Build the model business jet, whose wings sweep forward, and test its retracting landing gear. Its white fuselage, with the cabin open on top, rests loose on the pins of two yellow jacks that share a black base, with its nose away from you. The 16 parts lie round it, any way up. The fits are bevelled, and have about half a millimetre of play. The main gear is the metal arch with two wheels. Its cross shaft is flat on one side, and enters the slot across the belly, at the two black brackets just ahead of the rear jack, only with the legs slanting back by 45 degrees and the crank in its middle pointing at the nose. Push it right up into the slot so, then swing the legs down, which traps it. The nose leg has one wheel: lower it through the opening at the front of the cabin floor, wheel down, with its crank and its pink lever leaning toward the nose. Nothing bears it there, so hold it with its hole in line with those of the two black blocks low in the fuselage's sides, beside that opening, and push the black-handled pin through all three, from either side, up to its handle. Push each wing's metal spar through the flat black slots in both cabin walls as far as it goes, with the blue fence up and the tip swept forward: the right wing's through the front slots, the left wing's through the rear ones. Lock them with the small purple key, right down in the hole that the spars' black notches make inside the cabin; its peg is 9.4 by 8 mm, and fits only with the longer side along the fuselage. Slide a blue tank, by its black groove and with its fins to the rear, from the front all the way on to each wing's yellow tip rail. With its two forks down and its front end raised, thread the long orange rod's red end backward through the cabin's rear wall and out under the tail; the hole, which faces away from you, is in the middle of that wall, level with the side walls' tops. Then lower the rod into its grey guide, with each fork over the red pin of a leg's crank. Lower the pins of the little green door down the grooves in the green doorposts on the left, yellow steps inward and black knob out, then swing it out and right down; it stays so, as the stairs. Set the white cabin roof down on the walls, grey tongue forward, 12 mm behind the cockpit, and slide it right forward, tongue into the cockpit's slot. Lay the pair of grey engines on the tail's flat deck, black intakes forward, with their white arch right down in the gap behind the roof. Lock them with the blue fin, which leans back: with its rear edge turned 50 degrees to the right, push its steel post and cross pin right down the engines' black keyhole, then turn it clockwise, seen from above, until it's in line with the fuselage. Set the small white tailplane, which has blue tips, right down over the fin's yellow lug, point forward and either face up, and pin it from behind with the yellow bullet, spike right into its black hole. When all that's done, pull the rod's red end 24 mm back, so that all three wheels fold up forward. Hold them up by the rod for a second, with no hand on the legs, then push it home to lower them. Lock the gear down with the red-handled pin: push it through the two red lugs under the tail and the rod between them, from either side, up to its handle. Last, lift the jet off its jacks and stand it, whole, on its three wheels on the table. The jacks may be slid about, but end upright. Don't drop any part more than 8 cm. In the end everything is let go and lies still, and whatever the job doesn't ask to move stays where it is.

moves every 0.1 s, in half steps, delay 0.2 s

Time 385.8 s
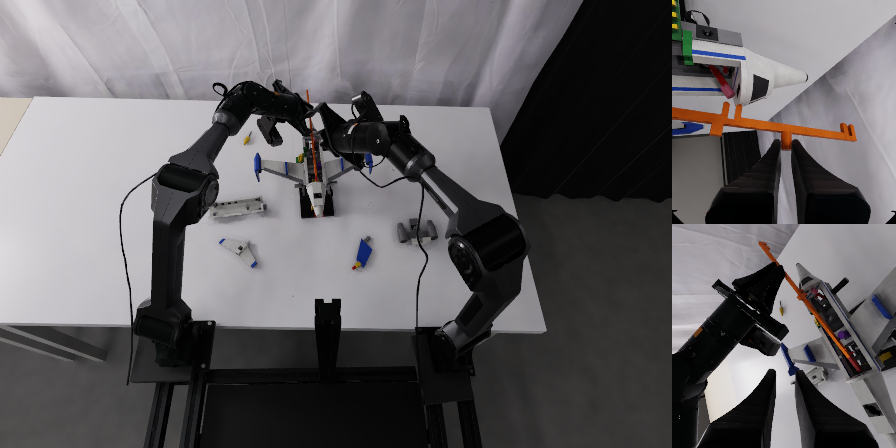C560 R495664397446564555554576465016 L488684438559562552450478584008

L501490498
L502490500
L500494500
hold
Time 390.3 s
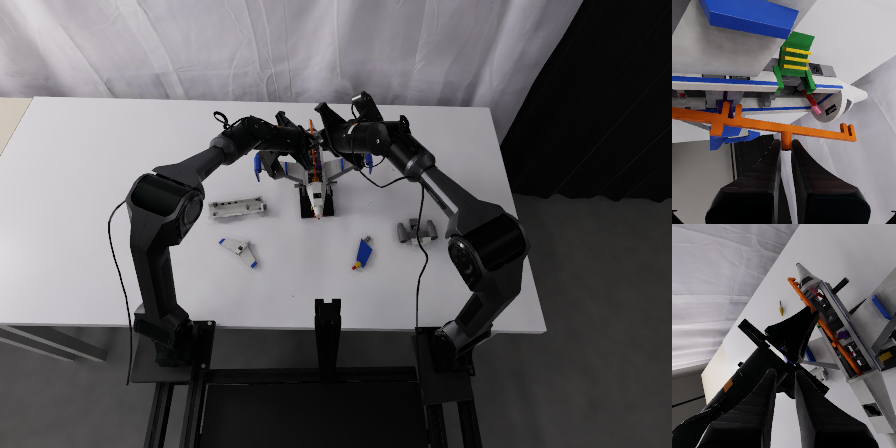C560 R495664397446564555554576465016 L490689415559563550451478585008

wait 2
L500504492
L501506485498500500492
L503506479
L503506479
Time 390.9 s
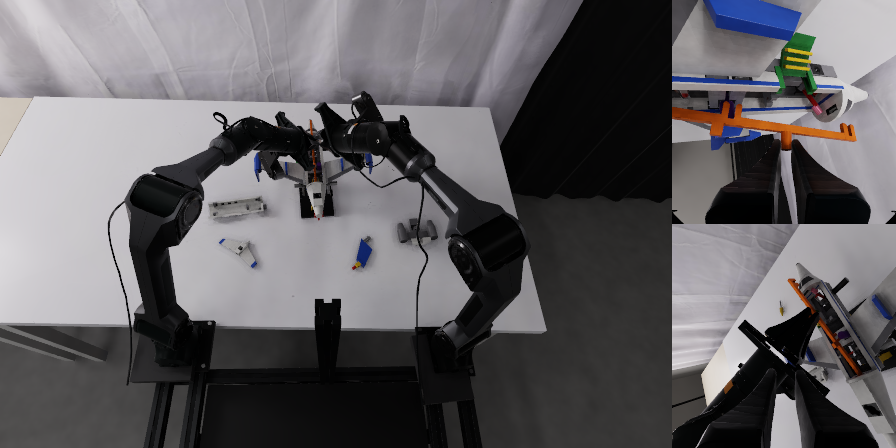C560 R495664397446564555554576465016 L490689414559564550451479585008

L503506479
L502504481498500499492
L501504485
L503504485
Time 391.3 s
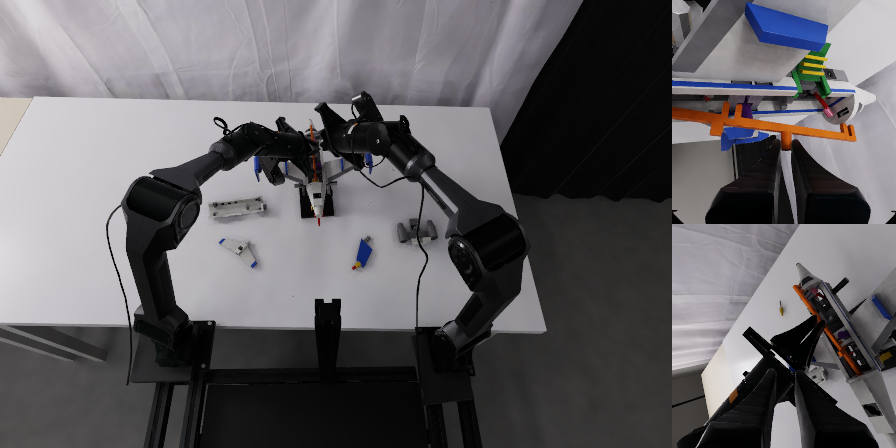C560 R495664397446564555554576465016 L491690411559564550451479585008

L503504485
L503504485
L502504489
L502502493
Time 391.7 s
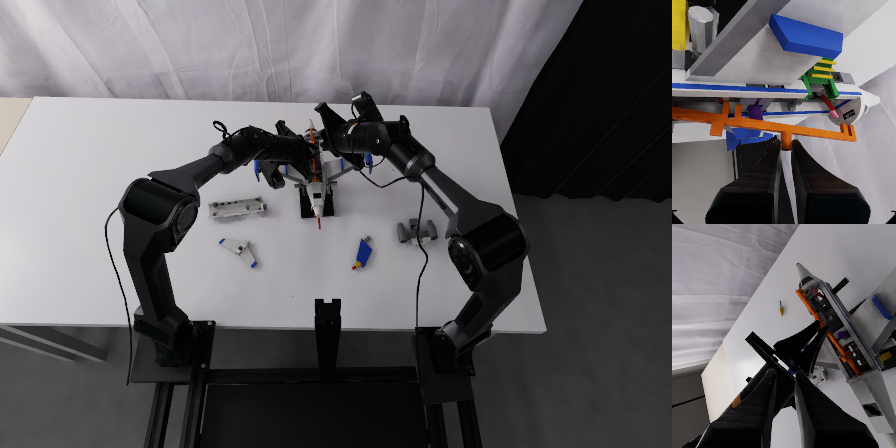C560 R495664397446564555554576465016 L491691409559564550451479585008

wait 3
L500504500496500499492
L500508502489500498492
L499512504485500499492
L499516504483502498492
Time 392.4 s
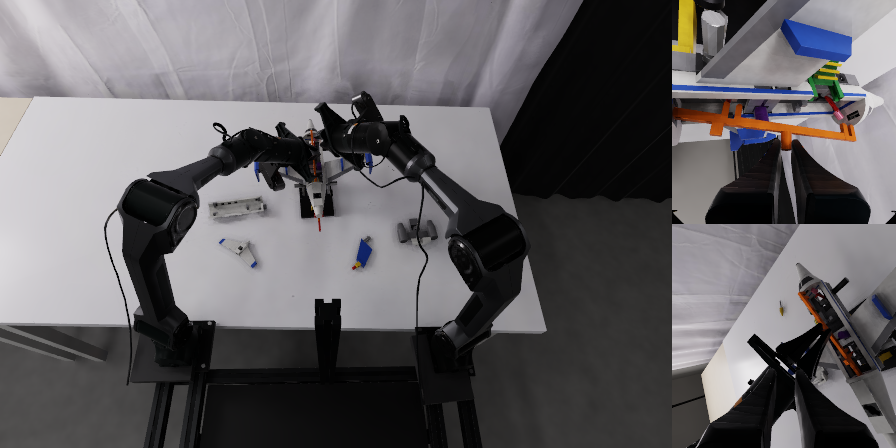C560 R495664397446564555554576465016 L491691408559564549451481585008

L499520504479502497492
L498522507474500496492
L497520505479500497492
L497516503485500497492
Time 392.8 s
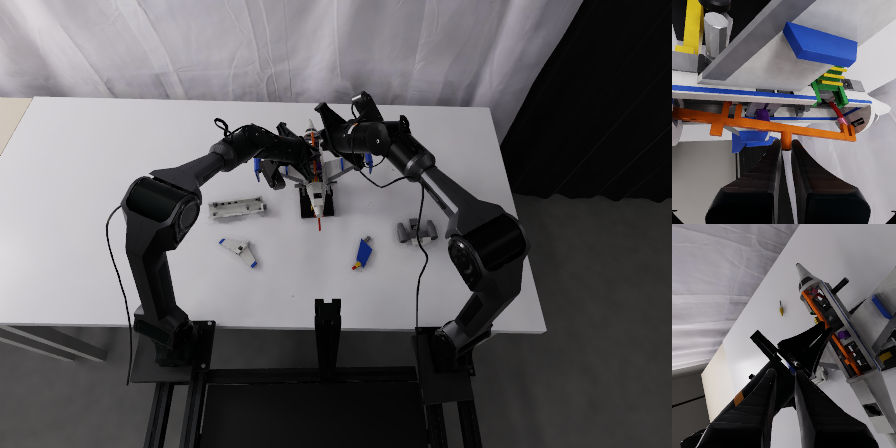C560 R495664397446564555554576465016 L491692409560567543452488587008

L497512503489500498492
L497510503494500499492
L497508503494498499492
L497508503
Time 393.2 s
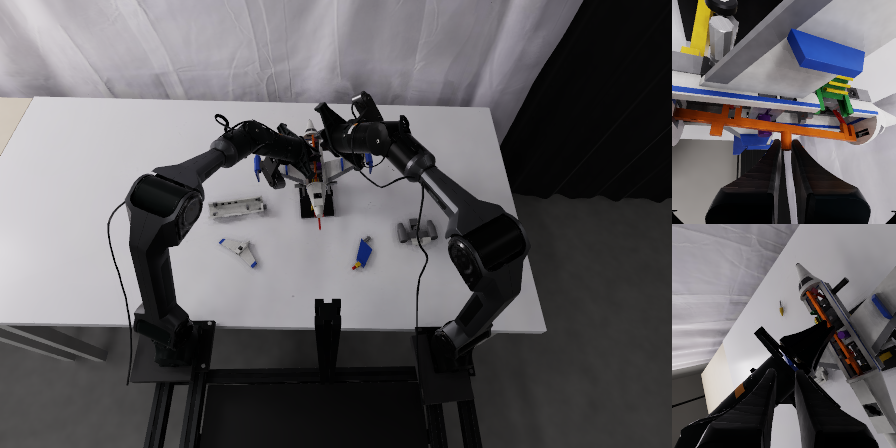C560 R495664397446564555554576465016 L491693409561569540452492587008

L497506503
L499506502
L498504500
hold
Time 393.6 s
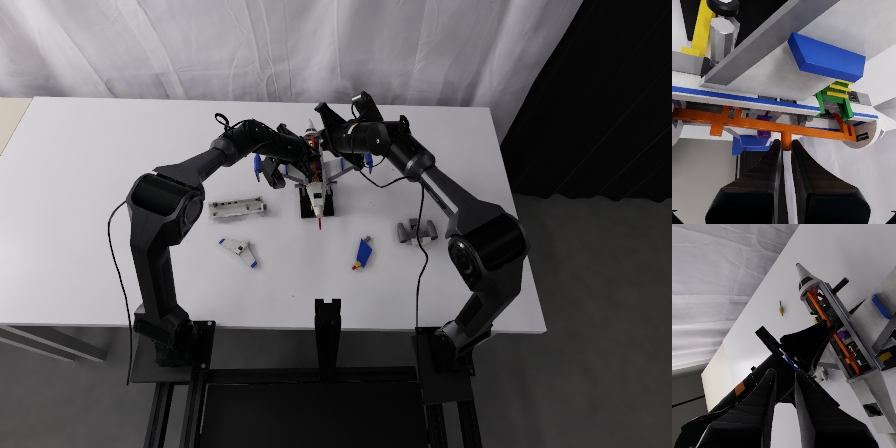C560 R495664397446564555554576465016 L491694409561569539451494587008

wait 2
L498506500496500499492
L498510500489498498492
L500508500491498498492
L500504500
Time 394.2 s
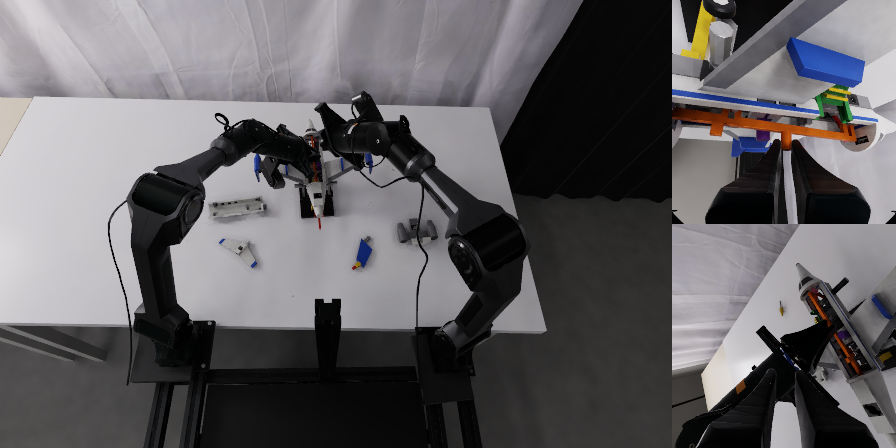C560 R495664397446564555554576465016 L491695409561570538450496587008

hold
hold
L500506502496500501492
L501508504494500499492
L500506502
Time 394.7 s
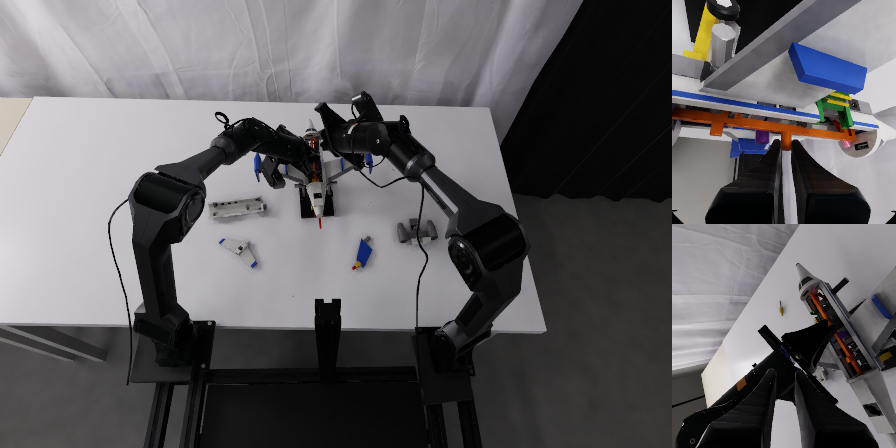C560 R495664397446564555554576465016 L491695409561570537450498587008

L500504500
hold
hold
hold
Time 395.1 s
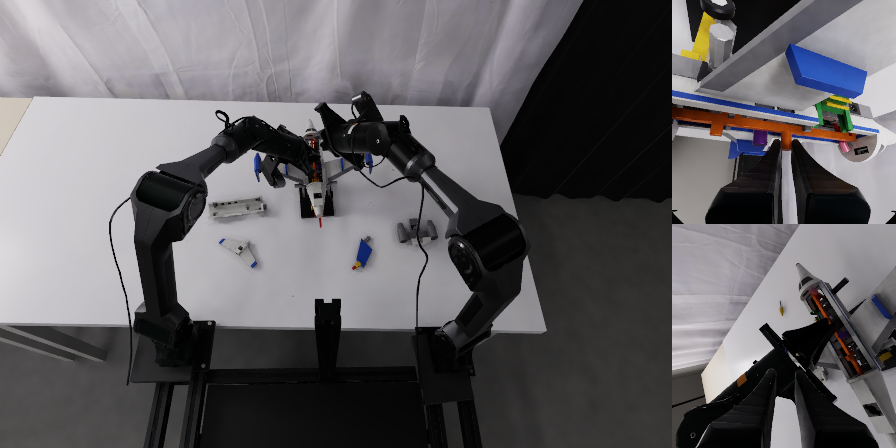C560 R495664397446564555554576465016 L491696410561571535450500586008

hold
L500502500500500500514
L500502500500500500513
L500502500500500500510
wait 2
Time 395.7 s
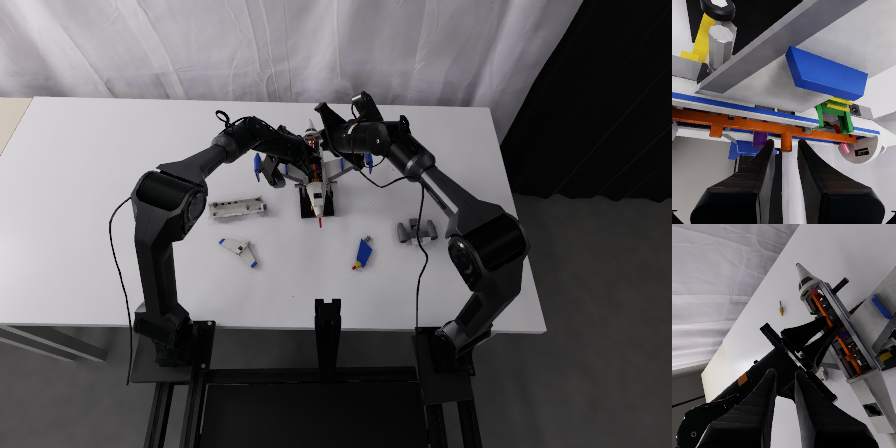C560 R495664397446564555554576465016 L491696410561571535450500586020

hold
L490486494
L483472490
L476462485
L473454480
L480466484
L489480488
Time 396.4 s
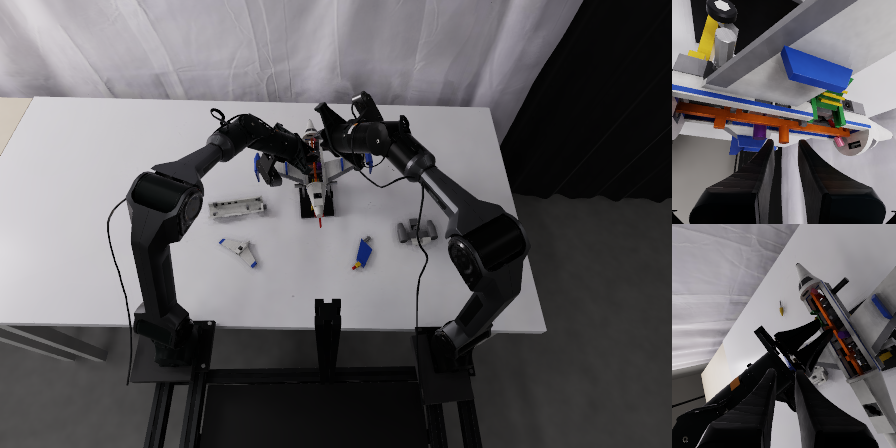C560 R495664397446564555554576465016 L488691409561571535450500586020

L496492491
L498496492
L498494492
L499494494
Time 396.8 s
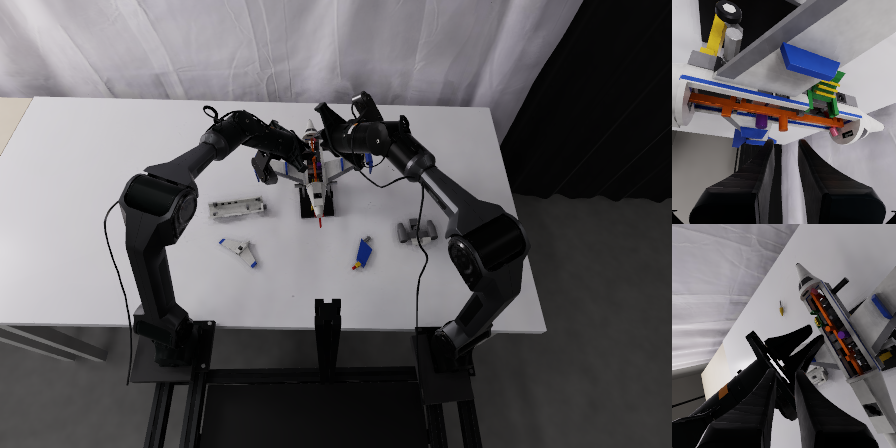C560 R495664397446564555554576465016 L487690408561571535450500586020

L499496496
hold
hold
hold
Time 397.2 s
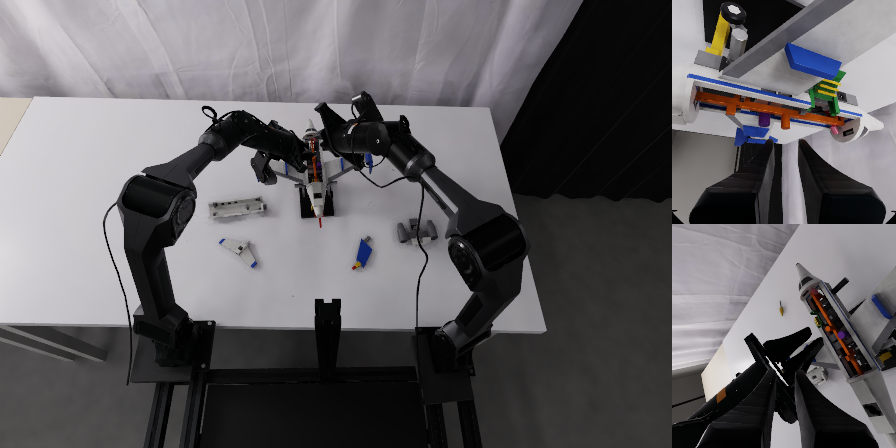C560 R495664397446564555554576465016 L487689407561571535450500586020

hold
L480500493500502502512
L457498486500502502512
L435498477500502502527
L424496473500504502522
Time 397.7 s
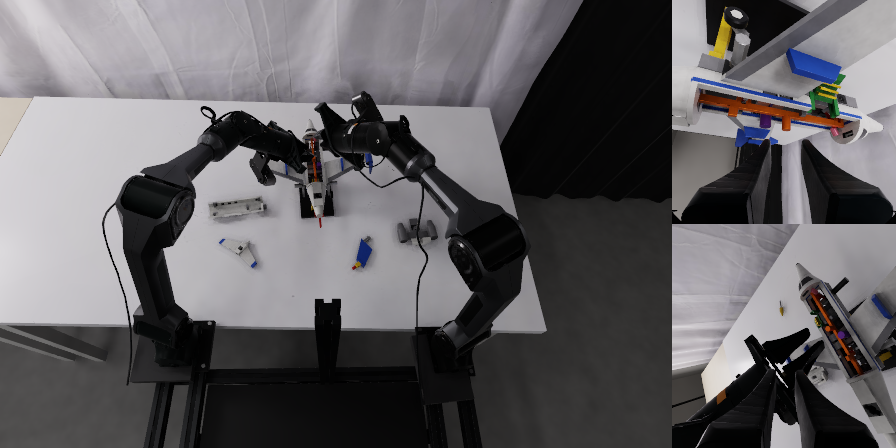C560 R495664397446564555554576465016 L484690406560572535450501586031

L427494472500504500511
L427496470500506500517
L425500471500506500516
L423502469500506502509
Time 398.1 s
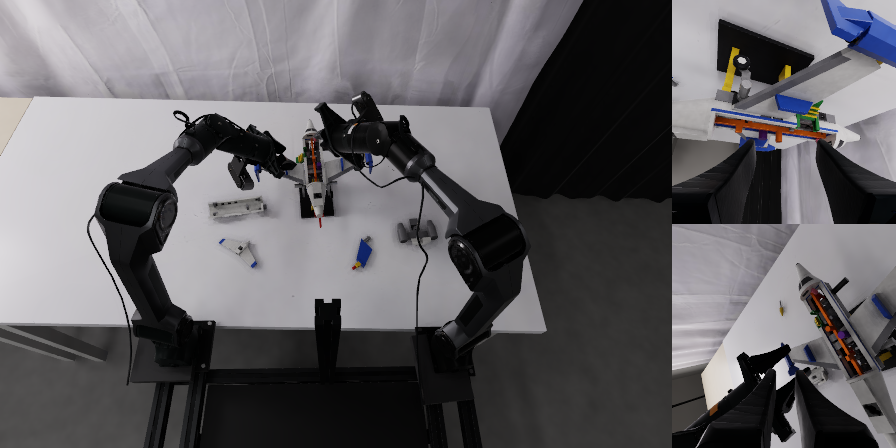C560 R495664397446564555554576465016 L469689401560573533451501587063

L423510471499508502500
L425518471499510504500
L426524473499512504500
L430536474498516507500
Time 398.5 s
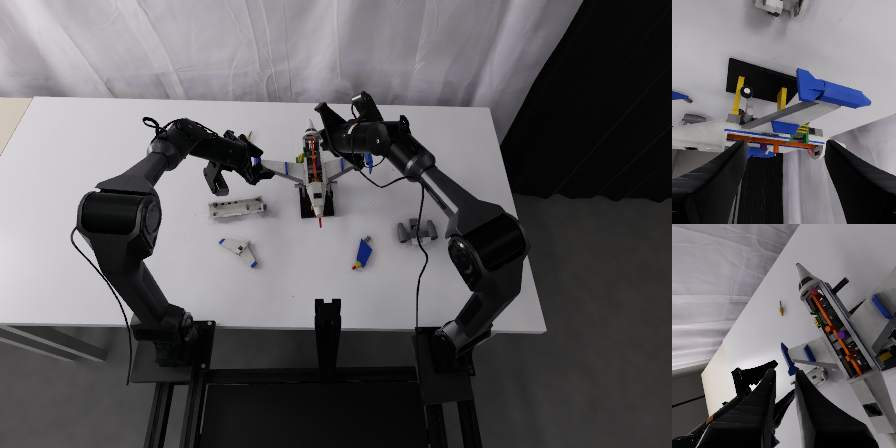C560 R495664397446564555554576465016 L457690397560574531453501588067

L430544474496518509500
L432552475494520510500
L435564477493520512500
L437572476491522513500
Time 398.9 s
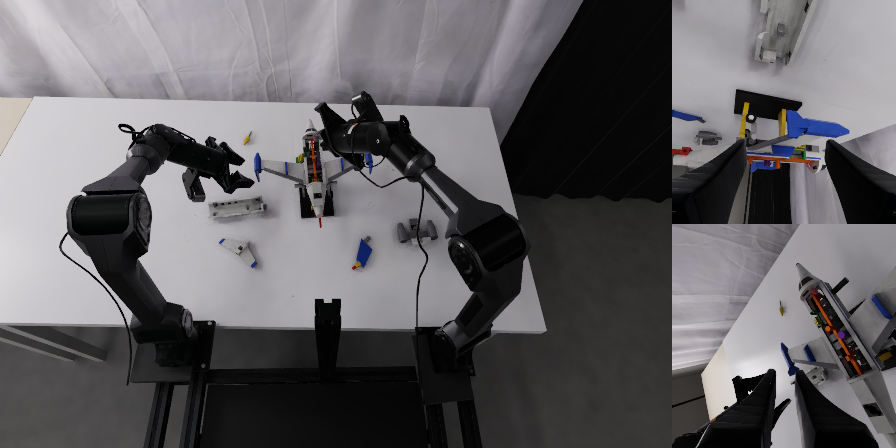C560 R495664397446564555554576465016 L445695393559577526459500591067

L439574478491522513500
L443572477490522511500
L448566480492520510500
L457556484494516508500
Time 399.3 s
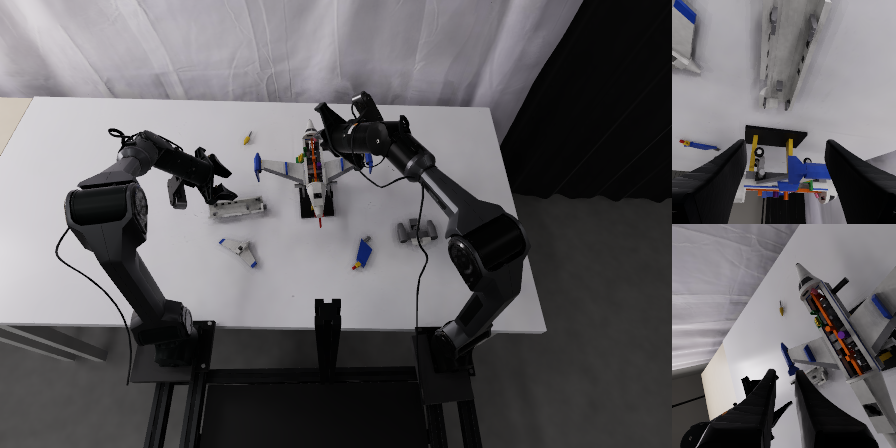C560 R495664397446564555554576465016 L435705389555582516469502595067

L464546488494514508500
L473536492495512505500
L478530495497510503500
L481526498499508502500
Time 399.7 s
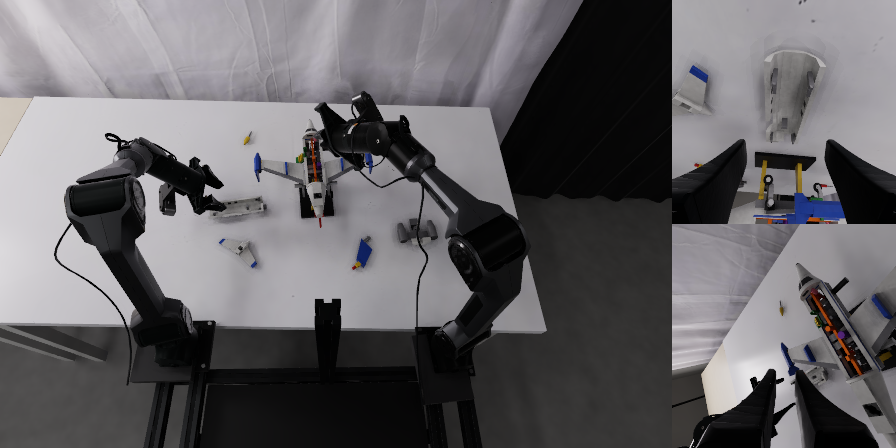C560 R495664397446564555554576465016 L428712386553585509476504597067

L484522500499508502500
L484520500499508502500
L484520500499508502500
L485520499499506502500
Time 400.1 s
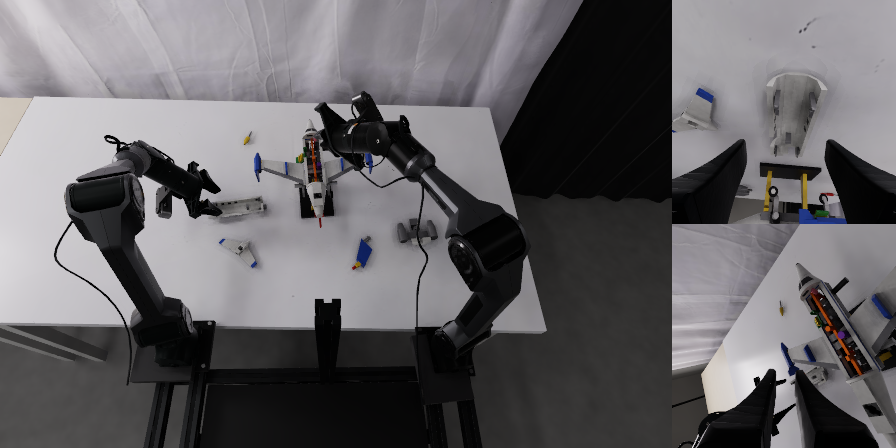C560 R495664397446564555554576465016 L426715385552585507478505598067

L485520499499506502500
L490514502
L493512504
L497508505
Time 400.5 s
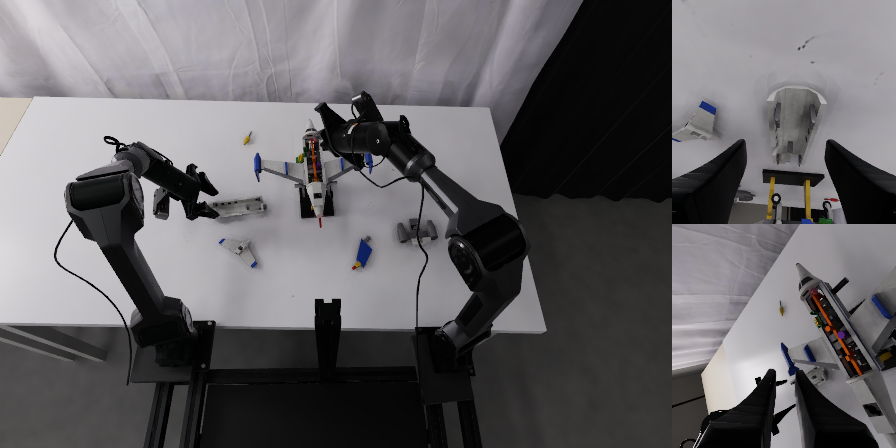C560 R495664397446564555554576465016 L424716385551586505480505598067

L497508505
L497508505
L497508505
L497506503
L499504502
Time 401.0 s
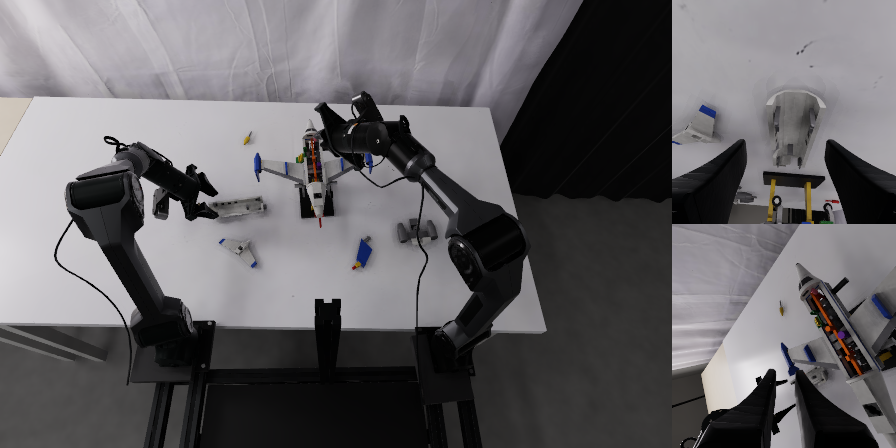C560 R495664397446564555554576465016 L424717385551586505481505598067

hold
hold
hold
hold
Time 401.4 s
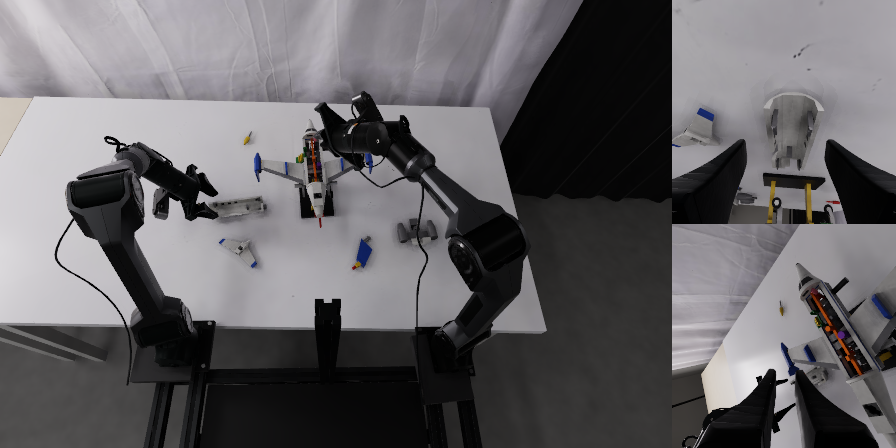C560 R495664397446564555554576465016 L423718385551586505482506598067

L505510503
L509522504
L512530507
L513530509
L516526508
L514518505
L513516503500500498500
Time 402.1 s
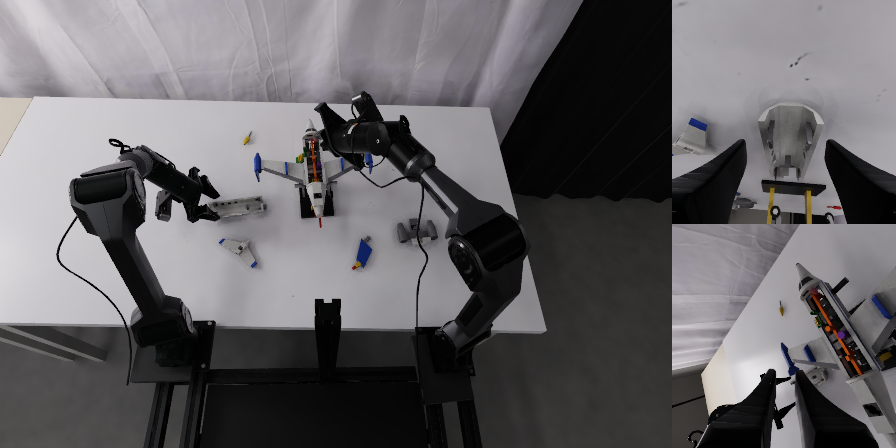C560 R495664397446564555554576465016 L424722386551586504482505598067

L513518501
L515520501
L515520505
L513514503
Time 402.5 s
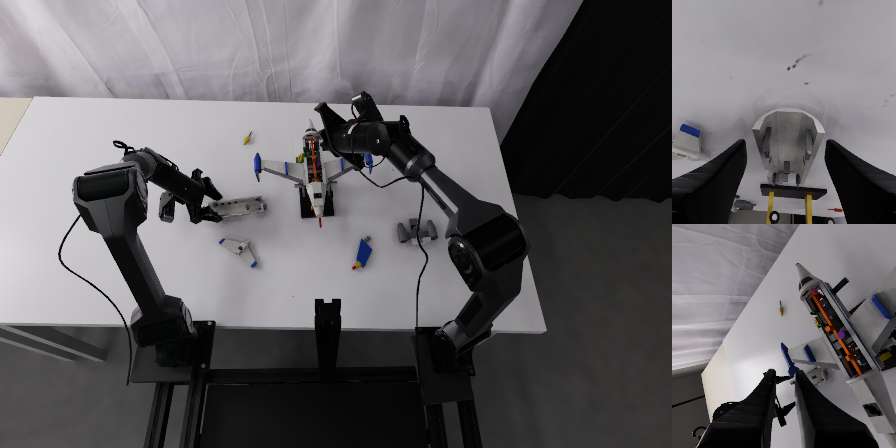C560 R495664397446564555554576465016 L425724386551586504483506598067

L511510502
L508506500
L508506500
L508504500
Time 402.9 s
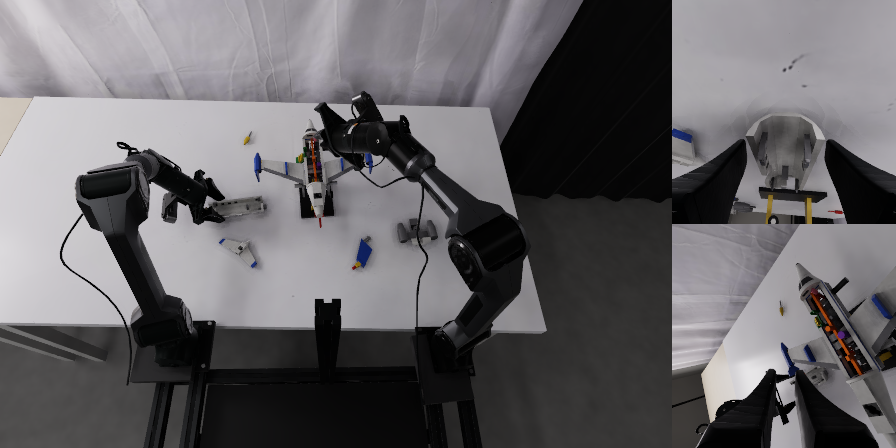C560 R495664397446564555554576465016 L426726387551586504483506598067

L508504498
L506504499
L503502497
hold
hold
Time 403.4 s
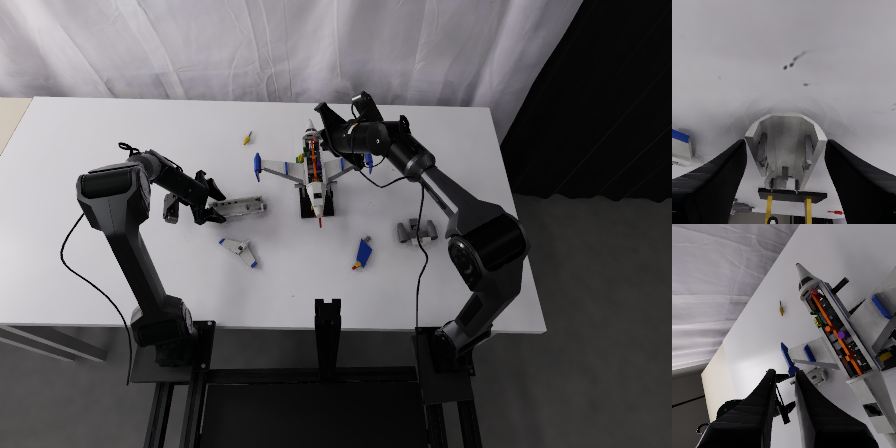C560 R495664397446564555554576465016 L426726387551586504482506598067

hold
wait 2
L496496501507500502500
L494494501513500503500
L494494501513500503500
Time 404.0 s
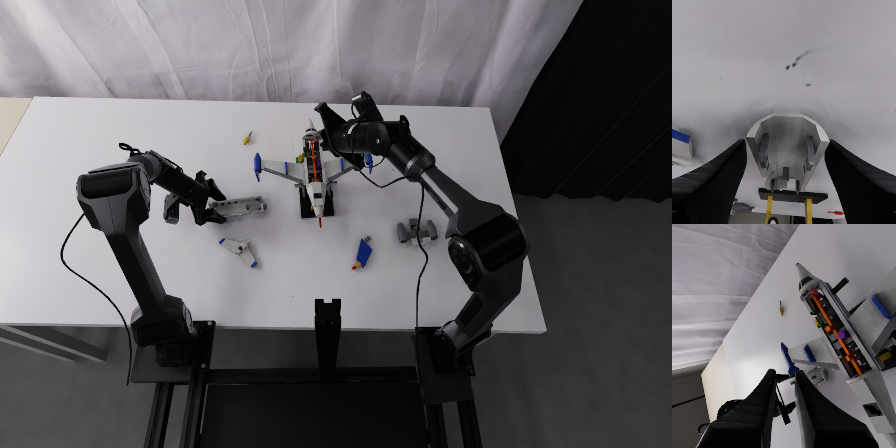C560 R495664397446564555554576465016 L427727386551586505482505598067

L495490505511500502500
L495490505
L495490505
L495492505
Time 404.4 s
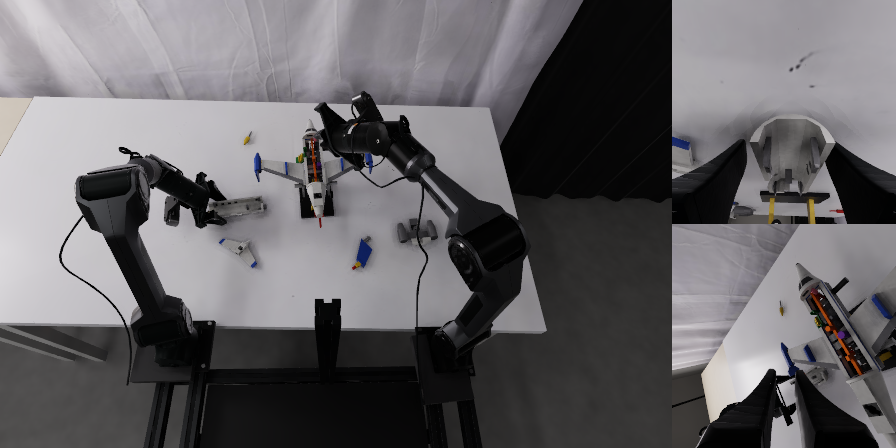C560 R495664397446564555554576465016 L427727386551586508483501599067

L495492503
L495492503
L497496503
hold
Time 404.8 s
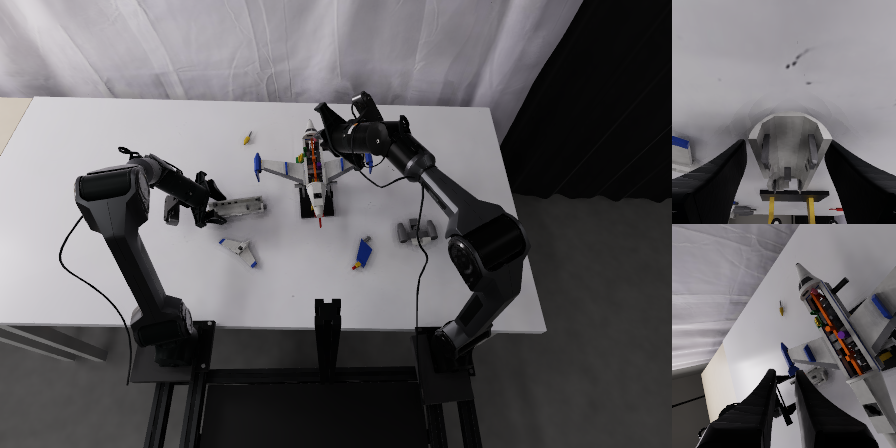C560 R495664397446564555554576465016 L427726387550586509483500599067

hold
L498500500500500500460
L498500500500500500460
L500500500500500500460
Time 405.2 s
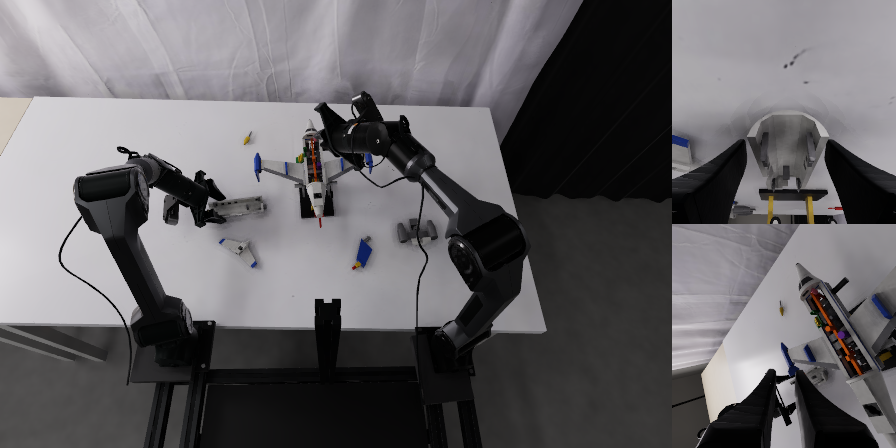C560 R495664397446564555554576465016 L426726387550586509483500598053

L500500500498500500460
L500500500498500500460
L502500500500500500460
hold
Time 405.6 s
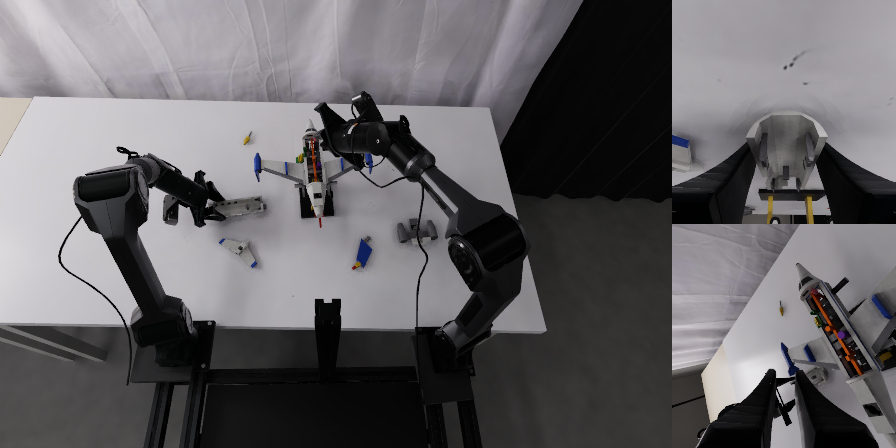C560 R495664397446564555554576465016 L426726387550586509483500598051

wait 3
R485490497497496511513 L498476499
R470480495493492522513 L497452497500502502490
R459472491491486531523 L484432492507510511490
R459468493490486533517 L470422487512516518490
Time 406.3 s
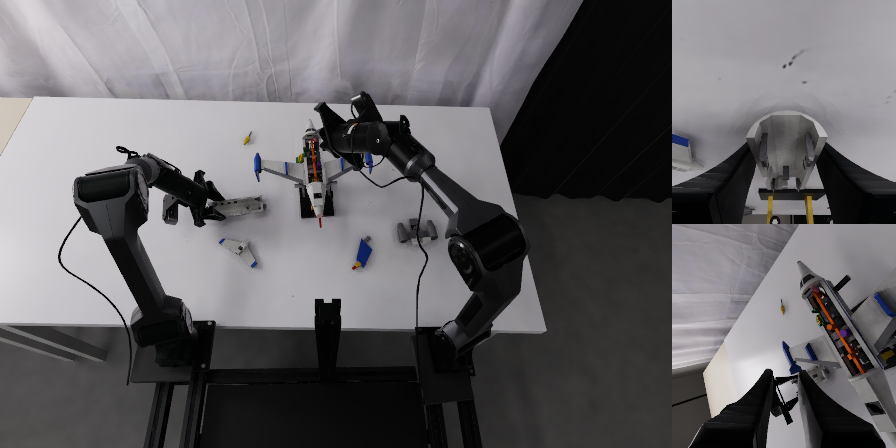C560 R492662396442562553551578465027 L426724387550586510483499599051

R470476497492490527509 L471438489512514518490
R468474495492490527517 L461440485513516521490
R466472496491488531516 L455438482515518527490
R474478496492490525508 L463452484511514522490
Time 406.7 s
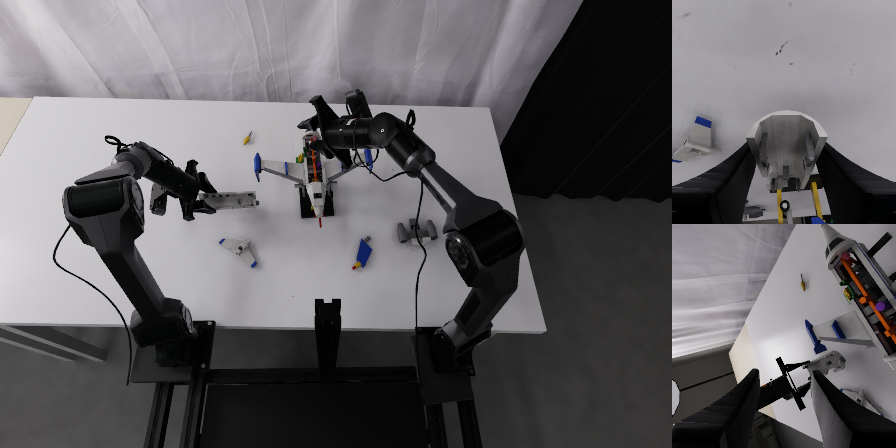C560 R485657395428552545538585464055 L421711385540591513493488599051

R470476497492488527506 L463460490512516524490
R466472494491486529506 L459464493515518529490
R459466493490486533500 L451466501519522535490
R459464491488486536500 L449470508521524538490
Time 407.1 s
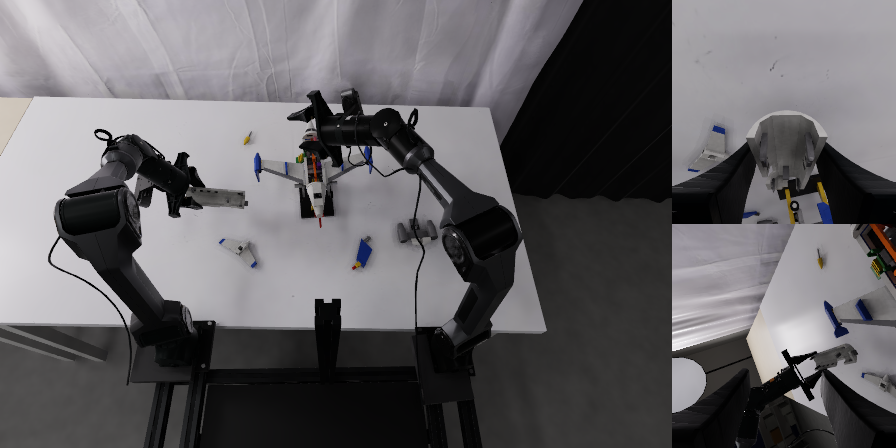C560 R480654395418542538527588461063 L414704384528594518504481598051

R474474496492490525500 L448480517522526540490
R487484497497494515500 L450486522524526540490
R498492499499496506500 L453488528524528540490
L458488531524528540490
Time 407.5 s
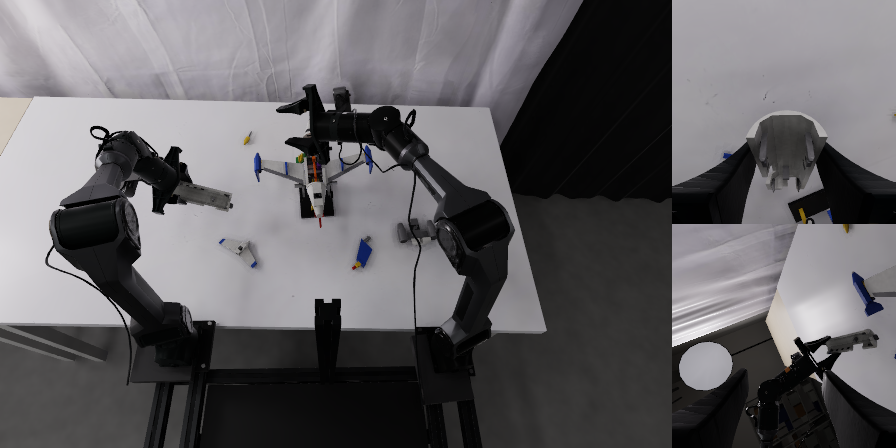C560 R475650394412533533517589459064 L406701386512596526521472594051

L463482536524528540490
L466478537524530540490
L469472540523530538490
L472470540523532538490
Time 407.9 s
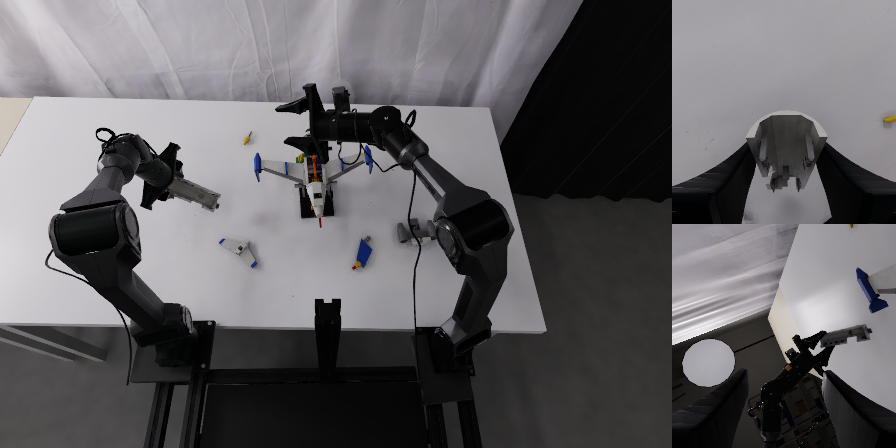C560 R476650394411532533517589459064 L401699390499593536538468586051

L477466541523532538490
L481464542524532540490
L486460543524532540490
L490456544523532538490
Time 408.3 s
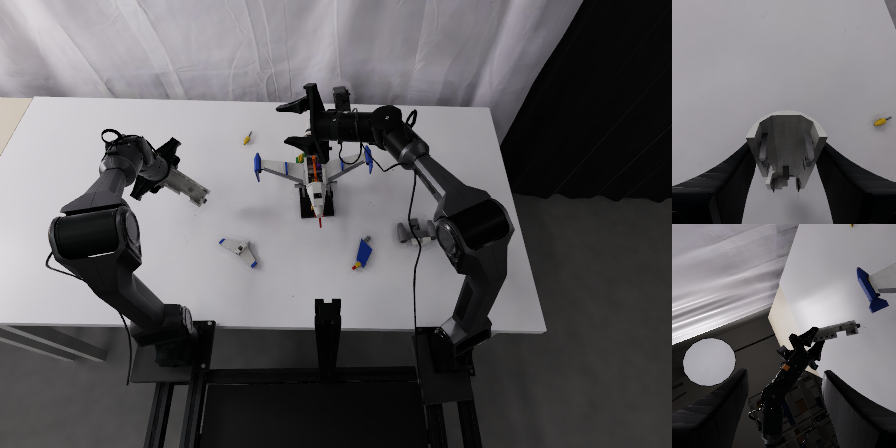C560 R476650394411532532517589459064 L396695396487586549560468573051

L496454542523534538490
L500452543523534538490
L506450542523536538490
L510448541523536536490
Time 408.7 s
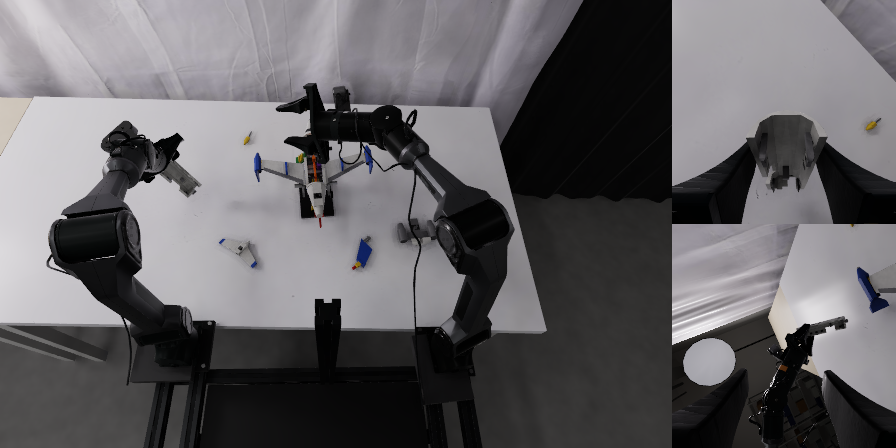C560 R476650394411532532517589459064 L394689402481579559575473560051

L516446539523536536490
L520444539525536535490
L525444537525536535490
L529442536525536535490
